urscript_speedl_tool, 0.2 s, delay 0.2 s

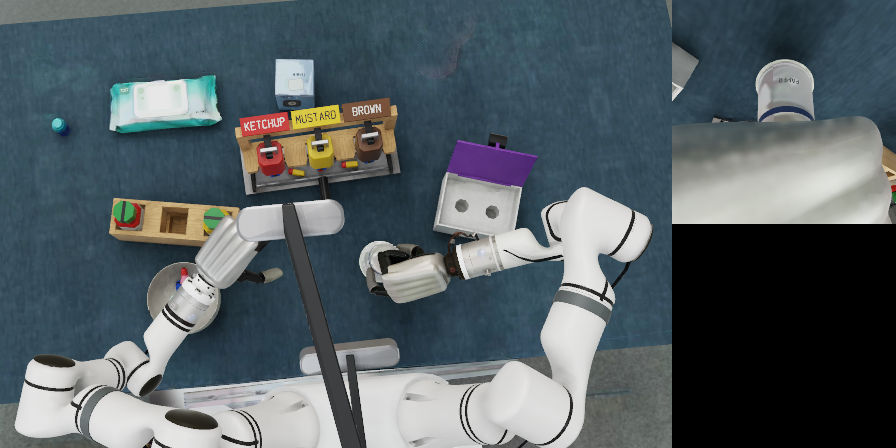R 89 1442 210, -29 90 34, -79 -2 -61, 55, tips -20 89 128, -33 140 146, -32 81 87, -42 81 67, -56 83 54. L -89 1374 214, 85 52 7, 32 -63 70, 87, tips -1 76 138, 9 156 145, 18 80 84, 35 78 77, 50 82 63. Camera 1569, 0 98 19, 100 0 0

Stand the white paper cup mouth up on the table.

speedl(in_tool([-0.064, 0.063, -0.024, -0.17, -0.62, 0.09]), a=5) # right
rq_move(162) # right
set_thumb([0.000, 0.000, 0.000]) # right
set_index([0.000, 0.000, 0.000]) # right
set_middle([0.000, 0.000, 0.000]) # right
set_ring([0.000, 0.000, 0.000]) # right
set_little([0.000, 0.000, 0.000]) # right
speedl(in_tool([0.043, -0.013, 0.051, -0.26, -0.38, -0.49]), a=5) # left
rq_move(23) # left
set_thumb([0.000, 0.000, 0.000]) # left
set_index([0.000, 0.000, 0.000]) # left
set_middle([0.000, 0.000, 0.000]) # left
set_ring([0.000, 0.000, 0.000]) # left
set_little([0.000, 0.000, 0.000]) # left
